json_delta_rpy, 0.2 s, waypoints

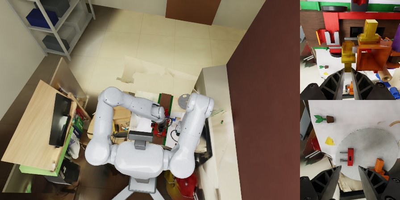R 232 -314 64, -2 -25 -97, 98 -20 4, 29. L 301 -145 122, -3 -35 -94, 100 -8 0, 11. Camera -155 -47 1355, 48 3 -88, 10 -99 2

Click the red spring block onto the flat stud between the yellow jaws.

{"right": {"position": {"x": 0.1, "y": 0.0, "z": 0.1}, "rotation": {"roll": 0.0, "pitch": -0.1, "yaw": 0.0}, "grip": 0.36}, "left": {"position": {"x": 0.3, "y": 0.2, "z": -1.7}, "rotation": {"roll": 0.0, "pitch": 0.1, "yaw": 0.0}, "grip": 0.00}}
